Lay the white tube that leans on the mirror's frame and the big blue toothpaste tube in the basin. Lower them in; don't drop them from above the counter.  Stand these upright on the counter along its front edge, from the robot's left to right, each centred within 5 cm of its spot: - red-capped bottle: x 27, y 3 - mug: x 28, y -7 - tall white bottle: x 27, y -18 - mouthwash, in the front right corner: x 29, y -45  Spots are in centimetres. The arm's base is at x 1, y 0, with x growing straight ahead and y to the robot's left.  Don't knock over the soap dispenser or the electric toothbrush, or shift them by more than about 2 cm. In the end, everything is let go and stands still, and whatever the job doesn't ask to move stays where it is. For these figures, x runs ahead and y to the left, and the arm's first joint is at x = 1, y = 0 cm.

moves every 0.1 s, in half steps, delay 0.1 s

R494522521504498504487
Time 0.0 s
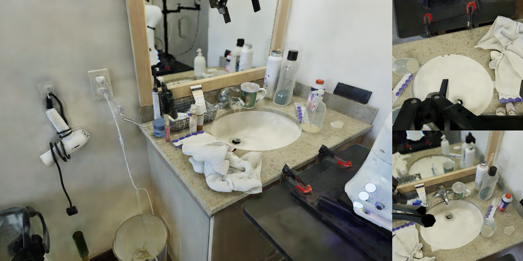C531 R533517421535593485412527461088e607452366

R486542542509496510487
R489542542508496509489
R491552553512494511500
R492556563515492514500
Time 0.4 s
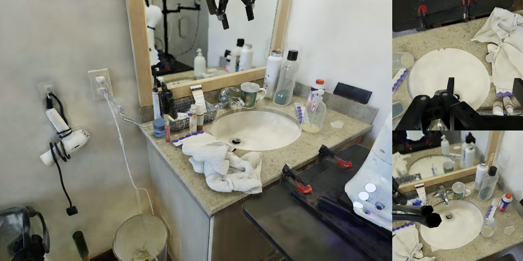C531 R530523425530594488411524461074e607452366

R489564572519492515500
R498546555514492509500
R498546555515492511500
R493548562516490515500
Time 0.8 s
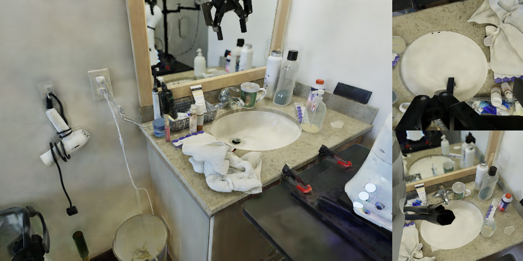C531 R528531434524597495410521461075e607452366

R489558572519490518500
R498544555515492511500
R498546555515492511500
R492548560516490512500
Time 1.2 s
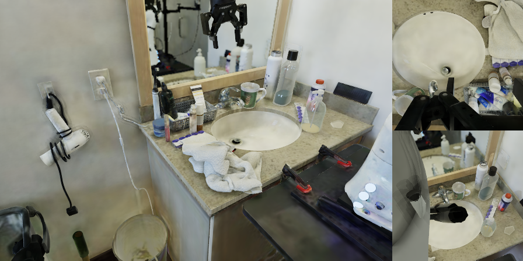C531 R525539442517599503410517460075e607452367

R489558572519490515500
R495544555514492509500
R495548558514492509500
R489550563516490512500
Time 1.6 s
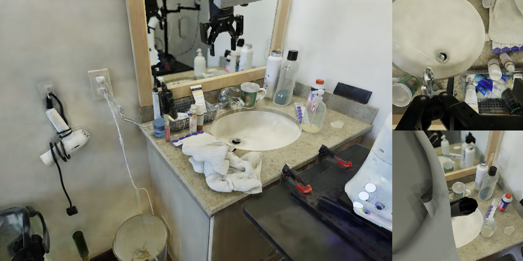C531 R523547449510599510410514459075e607452369

R486558571519490515500
R494546556512492511500
R494548556512492511500
R489550563516490512500
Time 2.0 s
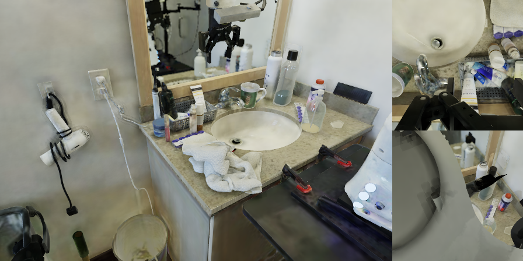C531 R520555457503599516410510458075e605453372

R484556573519490515500
R491544556514492509500
R491548556514492509500
R486550563516492512500
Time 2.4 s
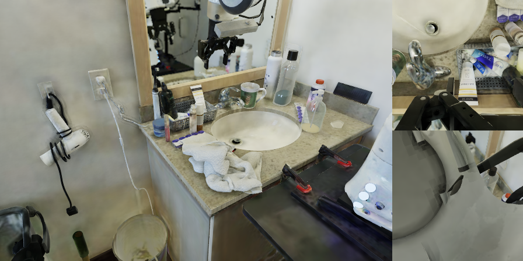C531 R518562466496597523411507456075e603454377

R483558571519492515500
R490546555513494512500
R488550556513496512500
R484552560516496515500
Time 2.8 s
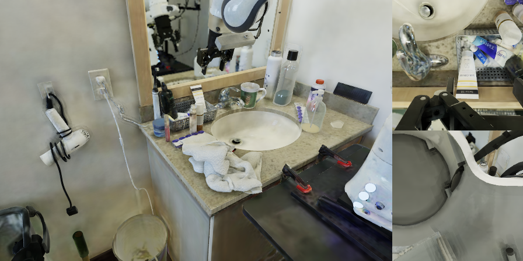C531 R516570474489595530412504453075e601456383

R479558570519494518500
R485546553515496514500
R487548552512496513500
R484542551513498512500
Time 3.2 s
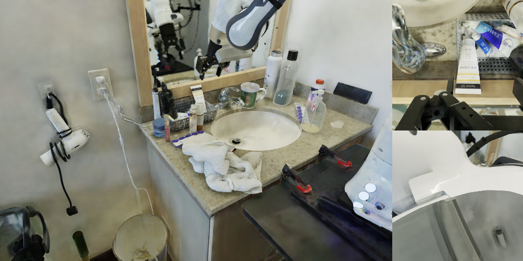C531 R514578481481591536413502450075e598460390

R483538553513498512500
R481536551512498511500
R477528544508498509500
R478522538508498509500
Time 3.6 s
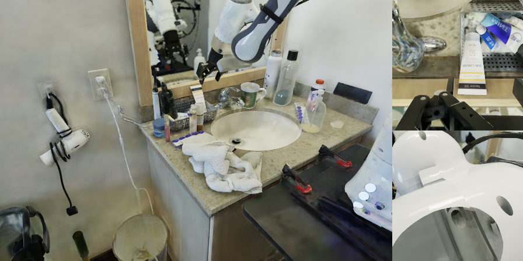C531 R513584487476588540414500449075e595463396

R478516535508498506500
R482512532508498506500
R483510529507500505500
R484510527507500505500
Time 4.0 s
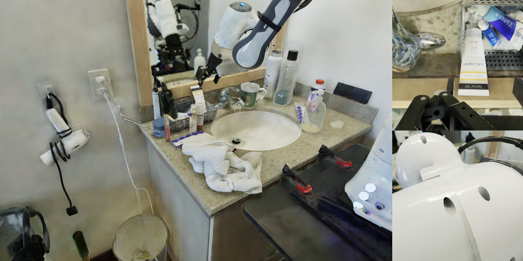C531 R512587490474587542415499448075e593466399

R484510527507500505500
R483508526507500505500
R486504523504500504500
R488500519
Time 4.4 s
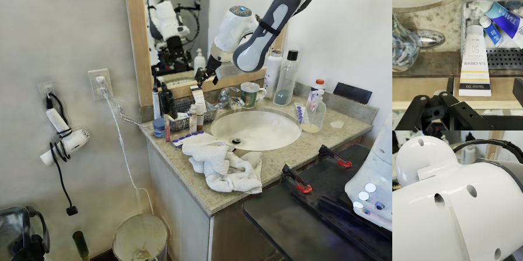C531 R511589492472586543415499448075e591467400

R489498515
R491496514
R492496512
R492496512
R492496512
R492496512
R492496512
R494496511
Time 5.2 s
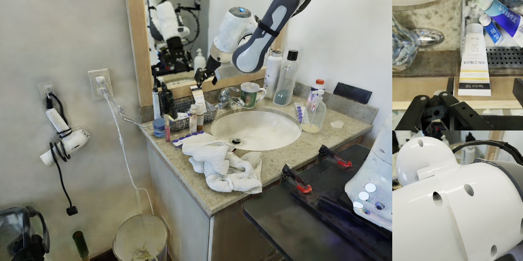C531 R510589492472586543415498448075e591468401

R495498510
R498500507
R498500504
hold
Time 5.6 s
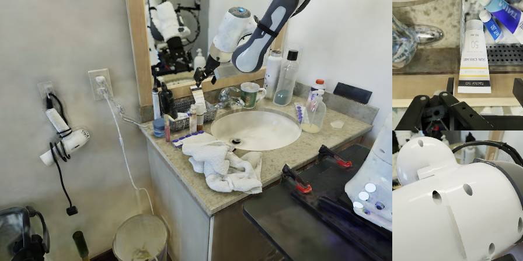C531 R510589493471585544415498448075e590469401

hold
hold
hold
hold
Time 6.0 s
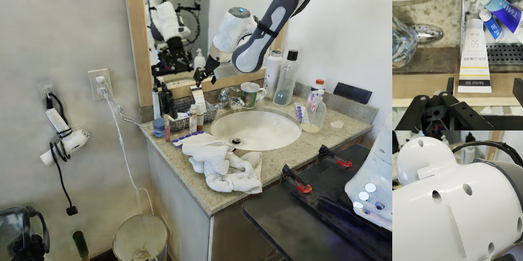C531 R510589494471585544415498448075e590469402

R493518514501498499500
R484536527
R478548533
R472556535
R471556534
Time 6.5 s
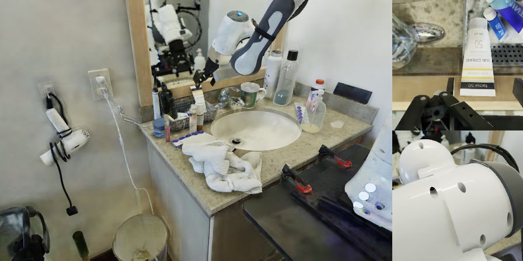C531 R508594497472585544415499447075e588473405

R473552532
R479534524
R480530523
R482524522
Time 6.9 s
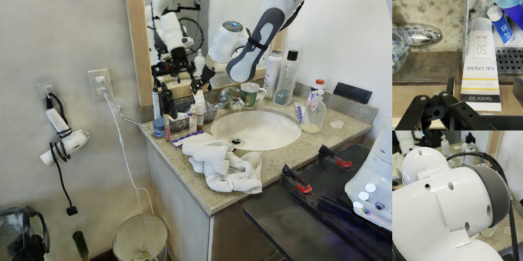C531 R506601501471585544415499447075e584479409

R483522520
R486518515
R488516513
R489516512
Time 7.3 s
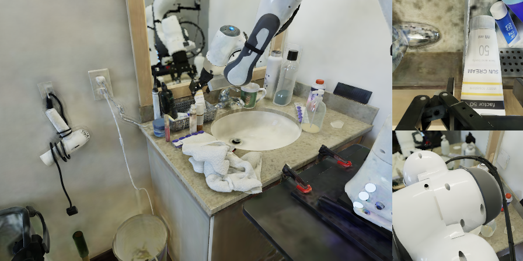C531 R504604503471585544415499447075e582482411

R489514512
R490516509
R490516509
R491512508
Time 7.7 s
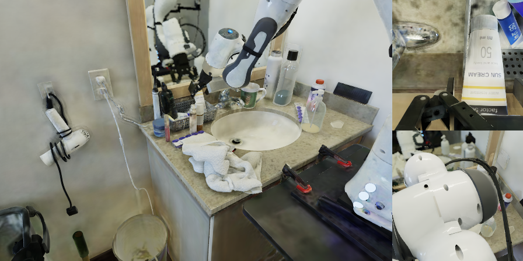C531 R503606504471585544415499447075e581484412

R493506507500500500460
R494502505500500500460
R496498504500500500460
R496498501500500500460
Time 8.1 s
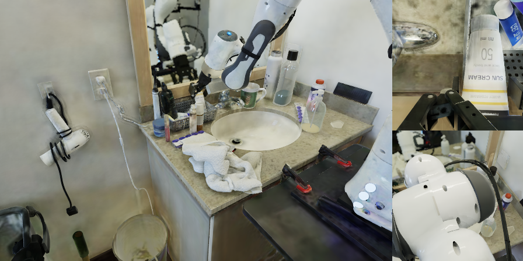C531 R503607505471585544415499447054e581485413

R497498500500500500460
R497498500500500500460
R497498500500500500460
R497498500500500500460
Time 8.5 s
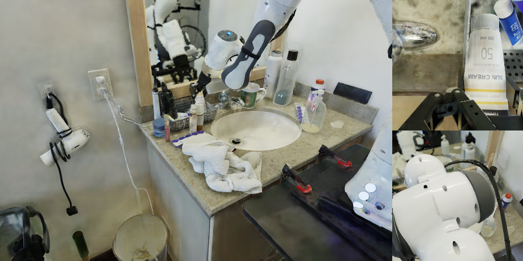C531 R503607505471585544415499447052e580485413

hold
hold
hold
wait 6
R504470496
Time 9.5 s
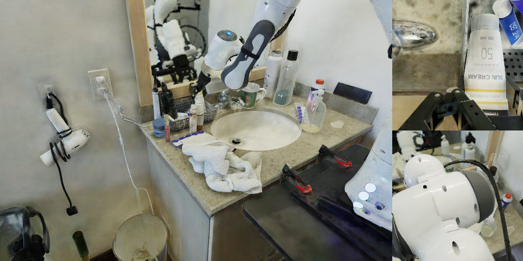C531 R502607505471585544415499447052e581485413

R509440492
R517406480
R527378468
R543380452498490489490
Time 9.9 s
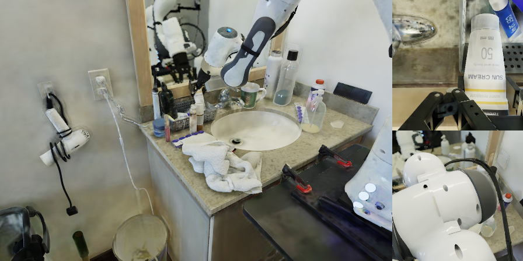C531 R501600505469584545415497447052e583481411

R562402434493480477490
R579438411489472470490
R590464399489466467490
R581484410490472471490
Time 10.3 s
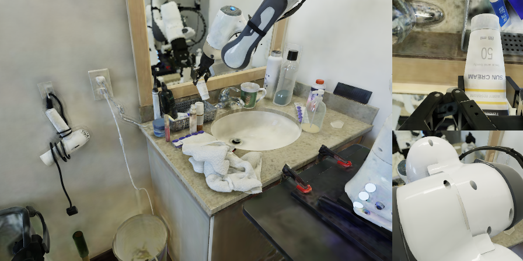C531 R506588499473587541421504439052e592472406

R585498409490470471490
R586508408492468470490
R579508417492472473490
R582514417493472471490
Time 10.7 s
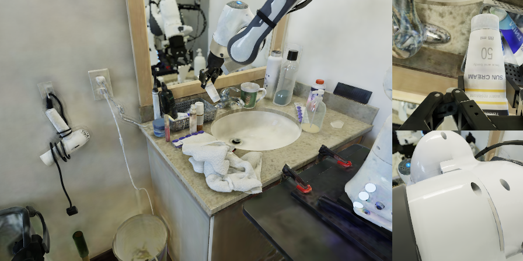C531 R515589490478591534431510428052e597467403

R585518414492470470490
R577516421493474471490
R580520421493472471490
R581526423493470471490
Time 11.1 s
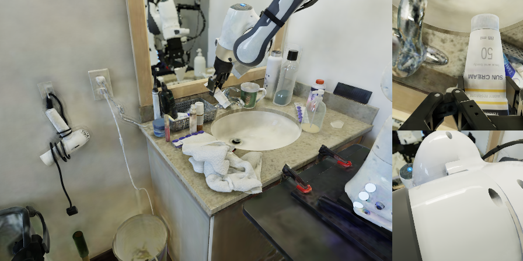C531 R523594481484595529443515419052e600465400

R575524431495472473490
R579528430493470471490
R582532430495468470490
R576524438496470471490
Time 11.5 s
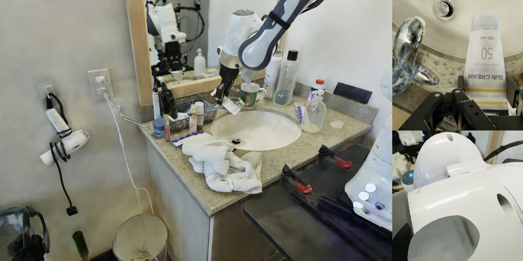C531 R530601473491597523456517412052e601464399

R580528440498470470490
R583532440498468470490
R577528448499470472490
R582534451498468470490
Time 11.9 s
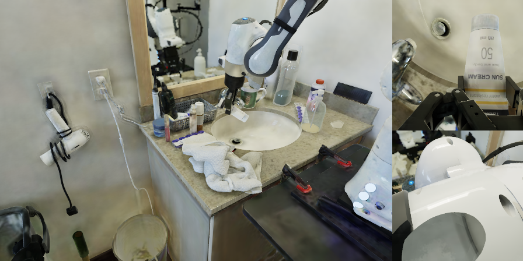C531 R538607465499598519470518406052e601463399

R586540456496466469490
R577534464497470473490
R575546473496470471490
R576556481496466469490
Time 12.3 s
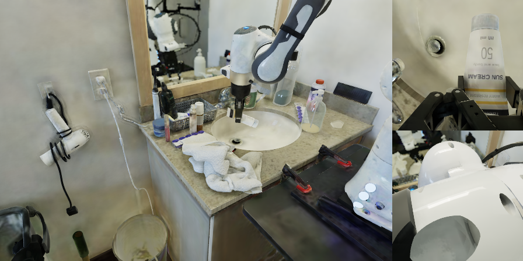C531 R547613460508598518486519403052e601464400

R562548485497470473490
R558558499496468471490
R557562513493464468490
R544548520496470474490
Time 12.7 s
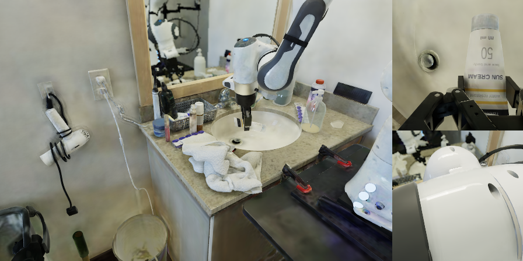C531 R555622459518597517502517401052e599468404

R535558525497472476490
R531566526497472476490
R528580523498478480490
R523592520501484486490
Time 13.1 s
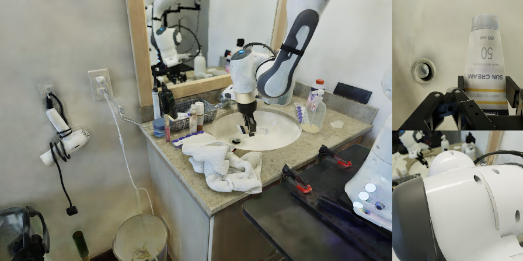C531 R559631461525595517515513402052e596474411

R519584518502490490490
R512582513503496495490
R503574513
R498564510
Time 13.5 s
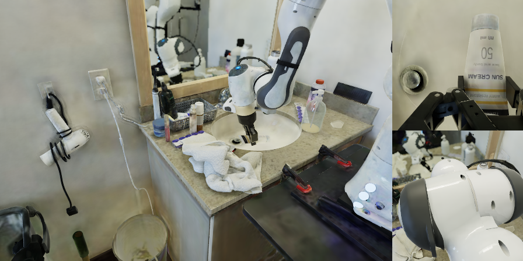C531 R563644463529594516519511402052e592482417

R497554508
R495540507
R497532505
R497526505
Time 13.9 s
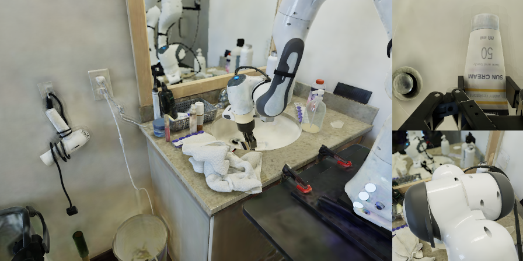C531 R563651463529594516519511402052e590488421

R496522504
R497520503
R497520503
R497520503
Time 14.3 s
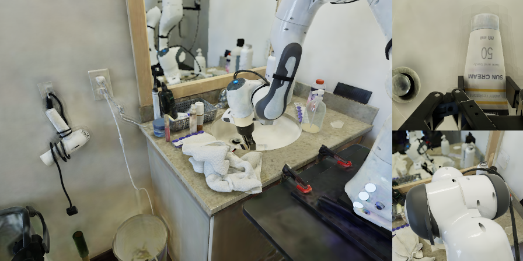C531 R563654463529594517519511402052e588491422

R497518500
R497512500503498503520
R497506500503498503520
R499502501504498502520
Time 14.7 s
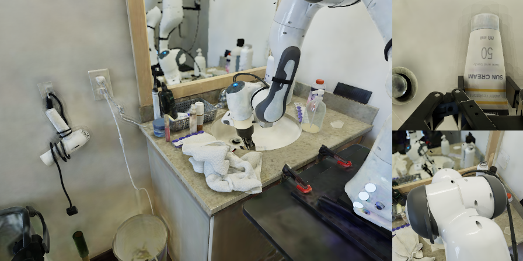C531 R563657463529594516519511402058e588493423

R499498501504498502514
R499498499504498502505
R499500499
hold
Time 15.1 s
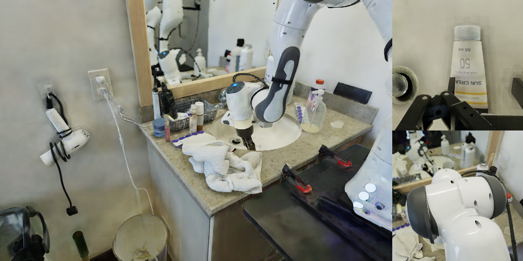C531 R562656464529594517519511403072e587493423

hold
hold
hold
hold
hold
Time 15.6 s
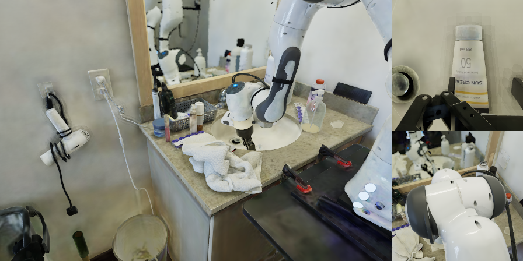C531 R562657464529594518520513403072e587493423

R502498496
R502498496
R502498496
R502498496
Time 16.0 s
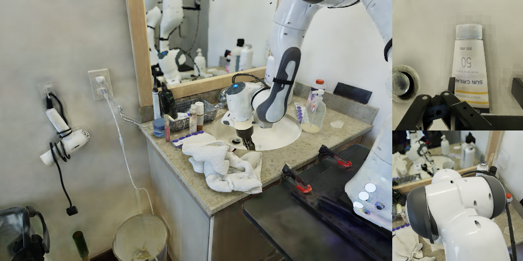C531 R562657464528594519520513403072e587493423

R502498496
R502498496
R502498496
R502498496
R502498496
R501498499
R501496499
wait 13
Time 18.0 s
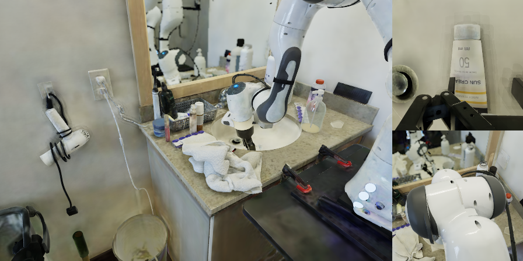C531 R562657464528594519520513403072e587493423

hold
hold
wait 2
R500468500
R500436500
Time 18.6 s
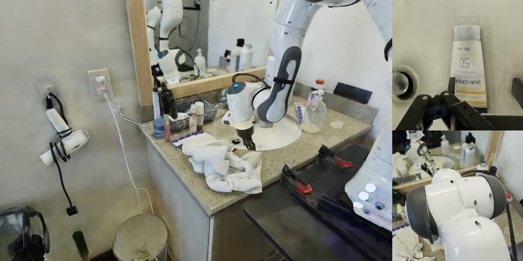C531 R562656464528594519520513403072e588491422

R495392494
R491358487
R479346470493504504460
R472348456487506506460
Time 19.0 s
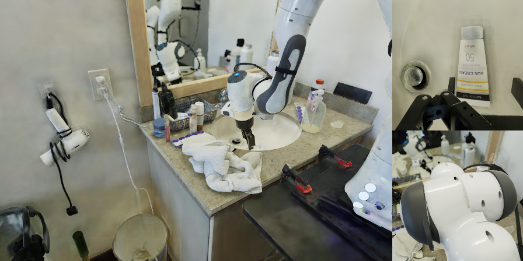C531 R558641464525595519517515403070e592482416

R451364442479510513462
R435382435476512518471
R426386461473512521480
R424384490475514523489
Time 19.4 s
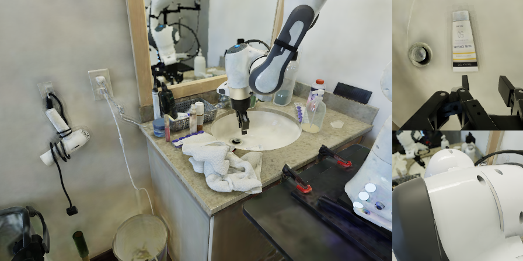C531 R547622457515598509508508401033e599470407

R425386527473514524500
R422388553473514524500
R421412565475510523500
R419436566475508523500
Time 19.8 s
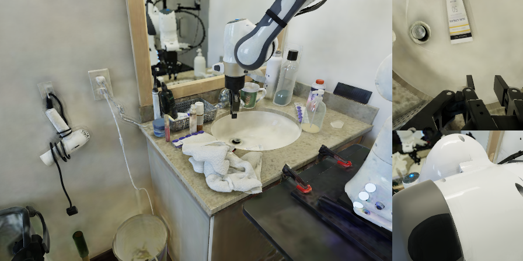C531 R537605462504600499498499400031e604465403

R418456562476506521500
R431480543478504517500
R424494544476504518500
R418502549475504520500
